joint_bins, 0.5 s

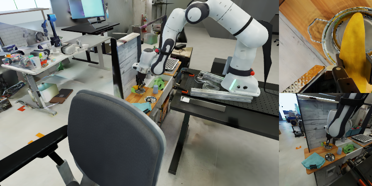R joints 6 59 0 -101 -18 174 -28, 660 91 63, 25 0 -97, -77 61 -20, 24. Camera 141 1069 756, 38 -73 -56, -89 -46 0

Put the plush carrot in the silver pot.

128 128 129 129 129 127 127 0
